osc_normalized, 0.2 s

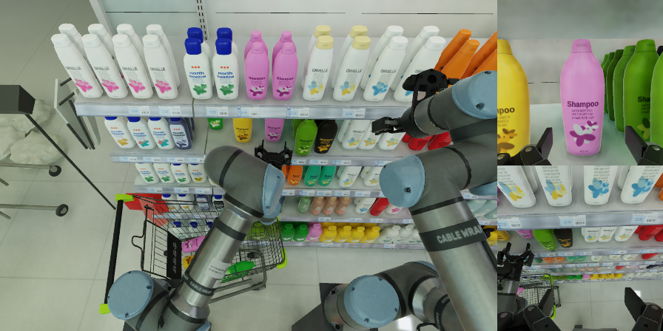R 376 -369 422, 49 -1 -87, -3 -100 0, 88. L 609 -84 81, 100 -8 0, -8 -100 0, 87. Camera -124 -7 1001, 55 2 -83, 3 -100 -1

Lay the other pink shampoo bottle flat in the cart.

[0.000, 0.000, 0.000, 0.000, 0.000, 0.000, -1.00, -0.005, 0.000, -0.001, 0.000, 0.000, 0.000, -1.00]
